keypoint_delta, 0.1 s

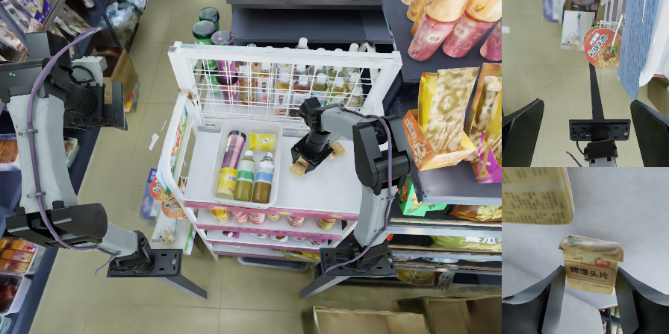R 161 867 480, -4 100 3, 69 5 -72, 49. L -366 567 431, 0 88 48, 100 1 -1, 87. Camera 898, -1 88 48, 100 2 0

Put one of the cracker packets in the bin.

R506451468504502486519498523 L500500500
